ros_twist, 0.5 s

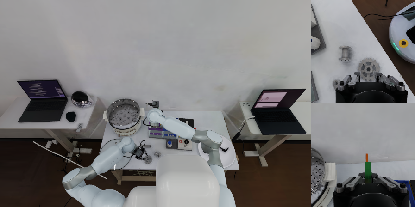R 682 35 347, 69 -6 -72, -8 -100 0, 14. L 415 132 74, 8 -36 -93, -83 49 -26, 35. Camera -68 36 1339, 64 1 -77, 1 -100 -1

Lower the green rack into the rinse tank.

right_twist: {linear: {x: -0.017, y: -0.197, z: -0.002}, angular: {x: 0.01, y: 0.00, z: -0.01}}
right_gripper: {position: 0.000}
left_twist: {linear: {x: 0.000, y: 0.000, z: 0.000}, angular: {x: 0.00, y: 0.00, z: 0.00}}
left_gripper: {position: 0.036}
